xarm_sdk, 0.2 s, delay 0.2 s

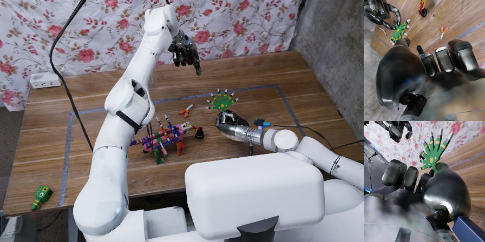R 537 -161 171, 99 -1 -11, 1 -98 22, 11, tips 4 -161 235, 4 -180 236, 9 -149 145, 31 -152 139, 49 -153 126. L 641 -69 301, -58 -30 -76, 80 -2 -60, 23, tips -32 155 225, -30 186 222, -17 158 128, 3 162 122, 21 171 111. Camera -174 120 1060, 61 -9 -78, -15 -99 0
right.set_servo_cartesian([537.3, -160.7, 171.4, 116.8, -76.1, 63.3])
right.set_gripper_position(98)
right.move_thumb(4.3, -161.1, 234.5)
right.move_index(4.4, -180.1, 236.2)
right.move_middle(9.1, -149.4, 144.8)
right.move_ring(30.7, -152.3, 138.6)
right.move_little(49.4, -152.8, 126.1)
left.set_servo_cartesian([641.4, -69.4, 300.5, -141.8, 14.4, 99.7])
left.set_gripper_position(206)
left.move_thumb(-31.7, 154.7, 224.8)
left.move_index(-30.5, 186.4, 221.9)
left.move_middle(-17.0, 158.5, 127.7)
left.move_ring(3.2, 162.2, 121.9)
left.move_little(20.6, 171.1, 110.9)

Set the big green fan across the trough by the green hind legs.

right.set_servo_cartesian([550.9, -126.4, 184.9, 105.5, -72.0, 83.3])
right.set_gripper_position(0)
right.move_thumb(4.3, -160.9, 234.6)
left.set_servo_cartesian([642.6, -68.5, 303.3, -142.0, 14.6, 99.8])
left.set_gripper_position(225)
left.move_thumb(-31.4, 155.6, 224.4)
left.move_index(-30.4, 186.1, 221.8)
left.move_ring(3.2, 162.1, 122.0)
